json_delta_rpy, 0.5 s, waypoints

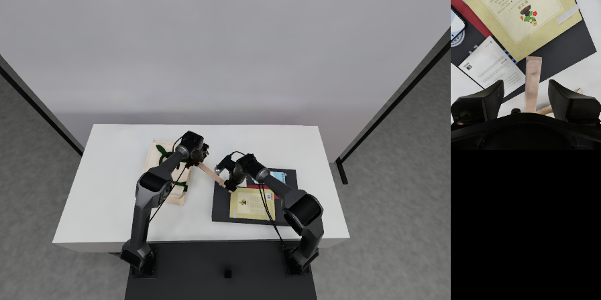R 302 -55 198, 10 13 -99, -77 64 0, 58. L 431 111 146, 10 -1 -100, -77 63 -8, 24. Camera -120 10 1145, 53 -3 -85, -1 -100 3

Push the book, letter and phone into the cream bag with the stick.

{"right": {"position": {"x": 6.0, "y": 6.5, "z": -53.2}, "rotation": {"roll": -0.1, "pitch": 0.0, "yaw": 0.0}, "grip": 0.57}, "left": {"position": {"x": 1.2, "y": -2.1, "z": 2.8}, "rotation": {"roll": -0.6, "pitch": -0.3, "yaw": 0.2}, "grip": 0.00}}
